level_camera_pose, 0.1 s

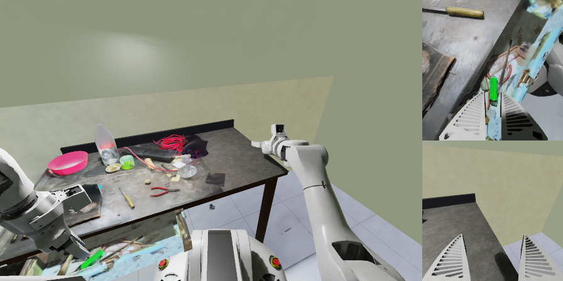R 270 433 753, 2 42 91, 100 -1 -2, 119. L -388 522 285, 6 99 14, 78 4 -62, 32. Base. Camera 527, -1 48 88, 100 1 0
R568608438502542591600499498119 L403630321506599514578504438032 B500500500

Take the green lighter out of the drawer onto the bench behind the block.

L404633322507599513578503437034
